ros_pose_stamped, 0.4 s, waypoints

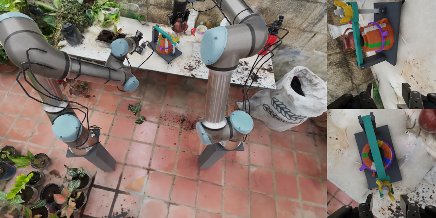R 613 -144 240, -2 5 -100, 43 -90 -5, 50. L 558 90 188, 80 -23 -55, -40 48 -78, 52. Camera -355 -7 947, 49 -4 -87, -4 -100 2
right_pose: {position: {x: 0.6132, y: -0.1439, z: 0.2401}, orientation: {x: -0.976, y: -0.218, z: 0.005, w: 0.026}}
right_gripper: {position: 0.0504}
left_pose: {position: {x: 0.5576, y: 0.0896, z: 0.1884}, orientation: {x: -0.396, y: 0.787, z: -0.321, w: 0.348}}
left_gripper: {position: 0.0521}

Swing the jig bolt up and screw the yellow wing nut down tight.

finished: true
